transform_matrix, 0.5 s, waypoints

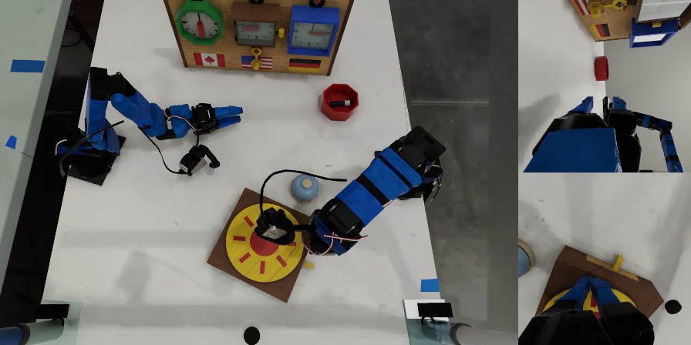R -176 -135 73, -7 7 -100, -99 -10 6, 0. L 90 28 60, 31 -94 -14, -4 -16 99, 26. Camera -258 -45 623, 37 2 -93, 7 -100 0
right matrix: 0.093 -0.993 -0.067 -0.176 -0.993 -0.098 0.073 -0.135 -0.079 0.060 -0.995 0.073; gripper: 0.000
left matrix: 0.951 -0.037 0.307 0.090 0.298 -0.160 -0.941 0.028 0.084 0.986 -0.141 0.060; gripper: 0.026

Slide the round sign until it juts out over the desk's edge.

right matrix: 0.093 -0.993 -0.066 -0.176 -0.993 -0.098 0.072 -0.136 -0.078 0.059 -0.995 0.073
left matrix: 0.970 -0.050 -0.238 -0.070 -0.241 -0.071 -0.968 0.061 0.031 0.996 -0.081 0.060
